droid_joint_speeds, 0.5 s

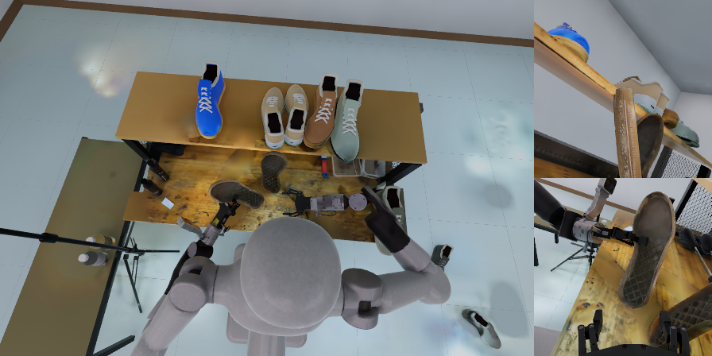R joints 29 64 -36 -123 41 9 50, 288 -21 147, -2 94 -35, 96 12 26, 69. L joints 49 29 -1 -123 -62 -25 -37, 302 181 135, 81 -45 37, -58 -63 52, 14. Camera 50 46 1067, 34 2 -94, 9 -100 2

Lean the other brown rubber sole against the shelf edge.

[-0.09, 0.52, 0.44, 0.07, 0.34, -0.02, 0.39, 0.00, -0.41, 0.56, -0.23, 0.21, -0.25, 0.46, -0.27, 1.00]
